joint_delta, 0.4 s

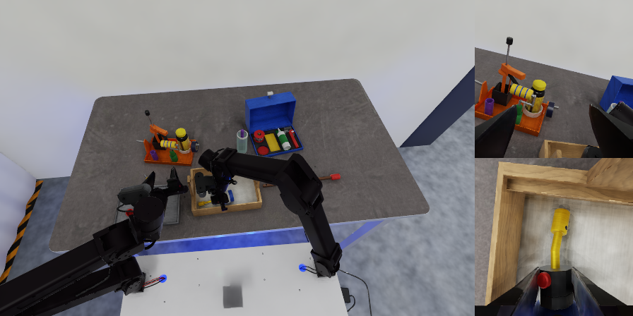R joints 48 121 89 -50 -14 -51, 256 44 30, -12 28 -95, 98 17 -7, 29. L joints -59 42 33 -7 -54 -30, 244 172 263, 98 -6 -18, -1 -96 29, 65. Camera -127 -16 881, 55 -4 -83, -8 -100 -1

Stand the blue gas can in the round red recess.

R487476515455505489471 L500500500500500500501
